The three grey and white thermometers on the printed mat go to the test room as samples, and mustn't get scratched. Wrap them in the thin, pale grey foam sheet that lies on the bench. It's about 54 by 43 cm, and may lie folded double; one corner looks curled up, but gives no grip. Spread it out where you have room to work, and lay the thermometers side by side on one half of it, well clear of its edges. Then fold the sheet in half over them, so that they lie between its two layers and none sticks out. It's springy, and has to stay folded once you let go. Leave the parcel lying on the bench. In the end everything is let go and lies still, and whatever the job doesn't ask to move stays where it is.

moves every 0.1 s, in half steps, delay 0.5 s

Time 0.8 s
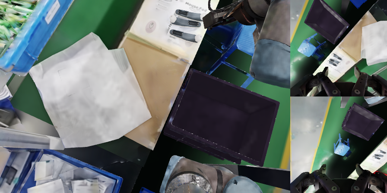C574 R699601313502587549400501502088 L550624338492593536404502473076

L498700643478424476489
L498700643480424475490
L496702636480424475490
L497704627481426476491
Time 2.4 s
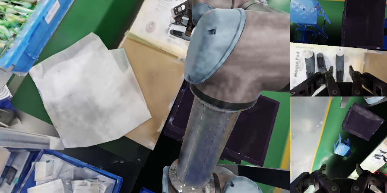C574 R699601313502587549400501502088 L549712388500600500464500407050

hold
hold
hold
hold
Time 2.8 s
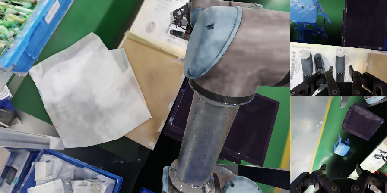C574 R699601313502587549400501502088 L549716389500600500465500406050

hold
hold
L498512504
L497524508501496499500
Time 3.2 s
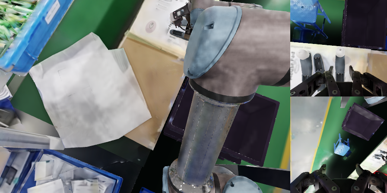C574 R699601313502587549400501502088 L549717388500600500465500406050

L497542508
L497556508
L500558506
L501556504
L501542501500500500460
L500528500499500499460
L500516500499500499460
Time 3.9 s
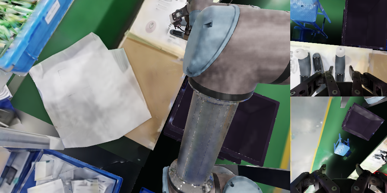C574 R699601313502587549400501502088 L548720389500600500466500406050

L500508500
L501504501500502500461
L501502501500502500467
L501500501500502500467
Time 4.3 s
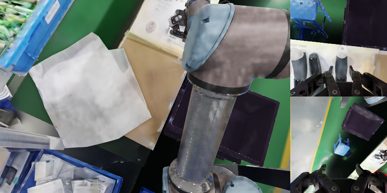C574 R699601313502587549400501502088 L548726389500600500467500406050

L501500501500500500467
L501486501
L501472501
L500432500
